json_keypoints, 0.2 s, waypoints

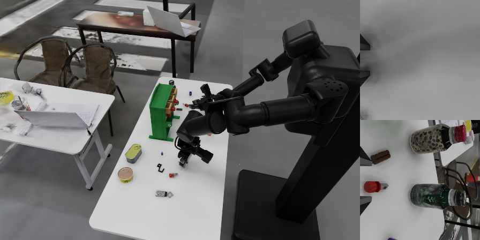R 538 -229 50, 83 -31 -46, -34 -94 0, 40. L 488 217 16, 12 -3 -99, 27 96 0, 28. Camera 330 950 1042, 17 -70 -69, -97 -24 0
{"right": {"points": [438.7, -192.0, 105.5, 548.7, -200.8, 49.6, 528.1, -257.0, 49.8]}, "left": {"points": [474.2, 221.2, 134.8, 494.4, 240.0, 15.6, 481.6, 194.3, 15.7]}}

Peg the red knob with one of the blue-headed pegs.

{"right": {"points": [435.3, -198.7, 99.4, 544.4, -208.4, 41.8, 523.0, -264.9, 42.5]}, "left": {"points": [474.0, 221.5, 135.0, 494.2, 239.9, 15.8, 481.6, 194.9, 15.9]}}
